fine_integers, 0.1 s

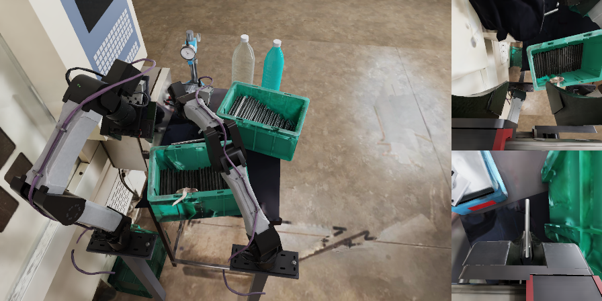R 502 40 58, 66 -29 -70, -32 -94 9, 10. L 199 176 301, 47 2 -88, 2 -100 -1, 87. Camera -326 -149 956, 61 8 -79, 13 -99 0
50159,4026,5758,26899,-3900,11111,998,19873,17641,30073,-30296,-281,-7642,8700

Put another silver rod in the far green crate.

50118,4083,11912,27106,-3800,11891,0,19864,17650,30079,-30292,-283,-7642,8700
